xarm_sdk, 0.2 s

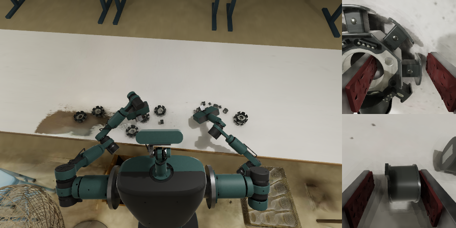R 544 -222 17, 69 35 -63, 46 -89 0, 39. L 482 182 17, 1 0 -100, -42 91 0, 43. Camera -111 -43 1155, 48 1 -88, -1 -100 -1
right.set_servo_cartesian([544.2, -221.9, 16.9, -180.0, -50.6, 27.2])
right.set_gripper_position(387)
left.set_servo_cartesian([481.7, 181.7, 17.3, -179.8, 0.3, -155.1])
left.set_gripper_position(424)

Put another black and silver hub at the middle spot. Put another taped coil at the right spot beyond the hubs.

right.set_servo_cartesian([544.5, -222.0, 17.4, -180.0, -50.6, 27.2])
right.set_gripper_position(344)
left.set_gripper_position(383)
